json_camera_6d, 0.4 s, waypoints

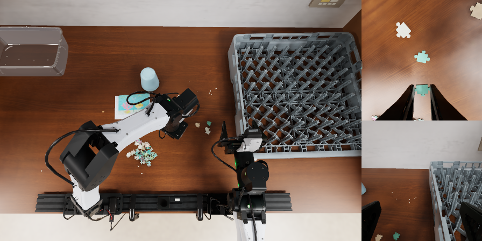R 187 13 743, -5 -92 39, 100 -3 4, 94. L -32 36 870, 1 28 96, 83 53 -16, 20. Camera 885, 1 -30 -95
{"right": {"position": [0.187, 0.013, 0.743], "rotation": [0.023, -0.389, -0.921, 0.999, -0.035, 0.039], "gripper": 0.094}, "left": {"position": [-0.032, 0.036, 0.870], "rotation": [0.554, -0.802, 0.222, 0.832, 0.530, -0.164], "gripper": 0.020}}

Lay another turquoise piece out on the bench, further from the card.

{"right": {"position": [0.187, 0.013, 0.743], "rotation": [0.023, -0.389, -0.921, 0.999, -0.035, 0.040], "gripper": 0.094}, "left": {"position": [0.048, -0.041, 0.884], "rotation": [0.552, -0.816, 0.171, 0.833, 0.527, -0.169], "gripper": 0.017}}
